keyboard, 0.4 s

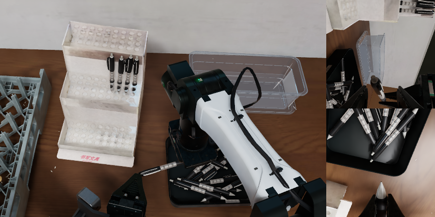R 118 716 333, 5 100 -3, 31 -4 -95, 9. L 12 712 276, 22 17 96, -1 -98 17, 28. Camera 879, 8 84 54, 100 -9 0

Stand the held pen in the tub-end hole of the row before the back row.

R> a5 s1 x9 L> d4 s1 e1 x1
